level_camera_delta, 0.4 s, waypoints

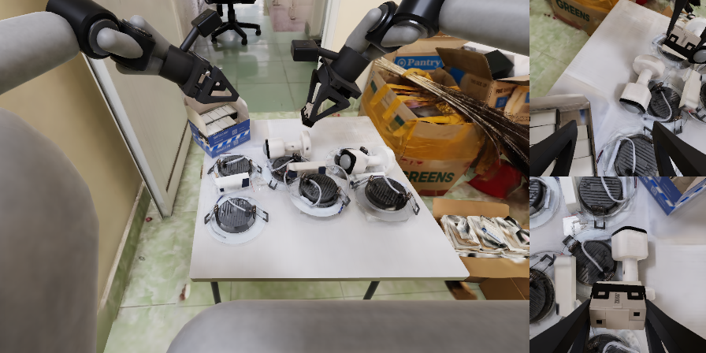R 100 297 476, -49 87 -2, -6 -1 100, 42. L -77 263 496, 73 61 32, 48 -11 -87, 60. Base. Camera 439, 0 72 69, 100 0 0

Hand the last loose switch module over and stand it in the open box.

R474469479498501547458 L504490473516517458501 B500500500
